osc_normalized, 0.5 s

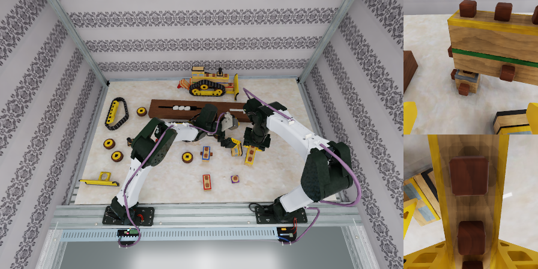R 257 -209 101, -1 0 -100, -33 -94 0, 31. L 347 -159 62, -5 -94 -33, -100 6 0, 92. Camera -102 2 848, 49 1 -87, -1 -100 -1

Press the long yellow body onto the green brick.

[0.027, 0.022, 0.004, 0.009, 0.002, 0.015, 1.00, 0.000, 0.000, 0.000, 0.000, 0.000, 0.000, -0.99]
